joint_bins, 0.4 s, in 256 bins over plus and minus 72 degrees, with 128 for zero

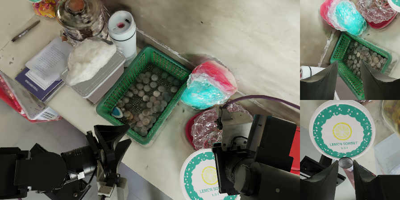R joints 17 89 89 -78 -4 -24, 267 -150 211, 18 13 -97, 66 -75 2, 24. L joints -51 32 36 -23 -17 42, 207 84 245, 79 -53 -32, -57 -42 -71, 37. Camera 169 -12 795, 24 18 -95, 57 -82 -1

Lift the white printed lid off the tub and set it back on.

128 128 129 128 128 128 63 119 129 102 163 135 153 105
